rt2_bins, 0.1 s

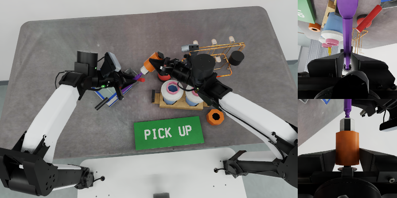R 377 -10 256, 62 76 -19, -39 51 77, 42. L 341 75 193, 19 -82 -54, 95 30 -12, 13. Camera 35 33 796, 35 -2 -94, -8 -100 -1

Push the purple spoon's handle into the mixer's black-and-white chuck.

0 128 128 128 128 128 129 177 129 124 132 127 128 127 255
